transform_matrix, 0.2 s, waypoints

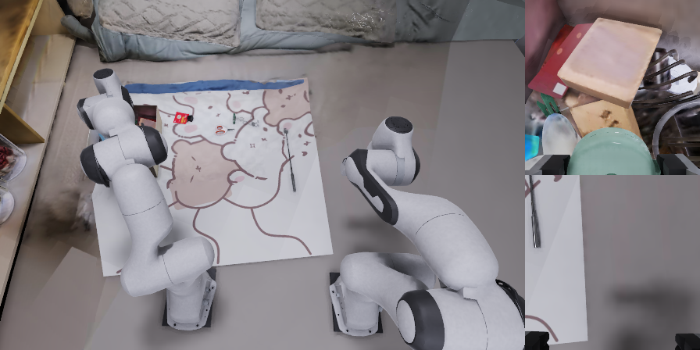R 322 -302 310, -2 -2 -100, 3 -100 2, 78. L 636 648 145, -3 5 -100, -87 -49 0, 52. Camera -174 48 1219, 47 0 -88, 3 -100 1
right matrix: 1.000 0.026 -0.018 0.322 0.025 -0.999 -0.019 -0.302 -0.018 0.019 -1.000 0.310; gripper: 0.078
left matrix: 0.487 -0.873 -0.029 0.636 -0.872 -0.488 0.050 0.648 -0.058 0.001 -0.998 0.145; gripper: 0.052

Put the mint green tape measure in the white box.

left matrix: 0.472 -0.882 -0.009 0.647 -0.882 -0.472 0.001 0.650 -0.005 0.007 -1.000 0.136; gripper: 0.048
